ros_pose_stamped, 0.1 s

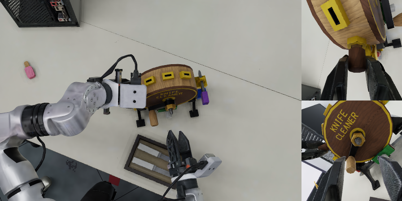R 286 -33 131, 84 54 0, 32 -51 -80, 39. L 341 113 177, 54 -27 -80, -84 -29 -46, 19. Camera 105 -38 942, 28 11 -95, 37 -93 0
right_pose: {position: {x: 0.2856, y: -0.0325, z: 0.1308}, orientation: {x: -0.698, y: 0.123, z: -0.517, w: 0.480}}
right_gripper: {position: 0.0391}
left_pose: {position: {x: 0.3408, y: 0.1132, z: 0.1769}, orientation: {x: -0.741, y: 0.592, z: -0.310, w: 0.065}}
left_gripper: {position: 0.0194}

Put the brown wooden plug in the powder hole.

right_pose: {position: {x: 0.2854, y: -0.0327, z: 0.1307}, orientation: {x: -0.698, y: 0.123, z: -0.517, w: 0.480}}
right_gripper: {position: 0.0402}
left_pose: {position: {x: 0.3438, y: 0.1094, z: 0.1747}, orientation: {x: -0.742, y: 0.592, z: -0.308, w: 0.067}}
left_gripper: {position: 0.0000}
